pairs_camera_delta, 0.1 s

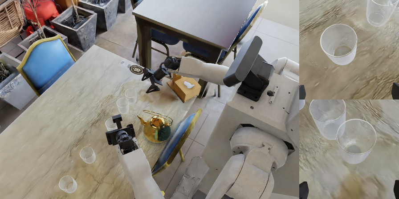R -23 -82 1371, -69 54 47, -29 -81 51, 89. L -157 160 1190, -27 -16 95, 94 -27 22, 89. Camera 1236, -1 -56 -83

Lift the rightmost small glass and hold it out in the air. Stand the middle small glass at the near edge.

R: position x=-30 y=-13 z=+5 rotation rx=+0.4 ry=-1.5 rz=-8.3 | L: position x=-41 y=-15 z=+18 rotation rx=-10.6 ry=+9.3 rz=+5.9
